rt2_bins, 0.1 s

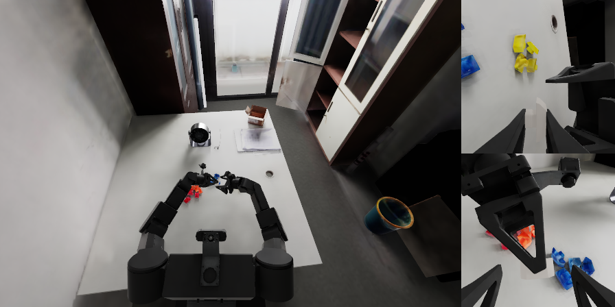R 523 -2 125, 32 88 -35, 94 -35 -1, 71. L 531 23 113, 13 -87 -48, -19 -50 84, 20. Camera -98 -53 1158, 63 -1 -77, -1 -100 1

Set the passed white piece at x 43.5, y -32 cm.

0 128 129 128 128 128 128 75 128 128 128 128 128 128 218
